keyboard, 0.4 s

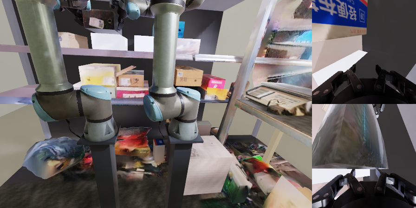R -284 -181 1112, -43 52 74, -5 -83 55, 72. L -496 -186 1096, 34 50 80, -3 -84 54, 71. Camera -2, 2 36 93, 100 -5 0

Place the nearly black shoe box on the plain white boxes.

R> d24 r1 w3 e1 x1 L> d24 w3 e1
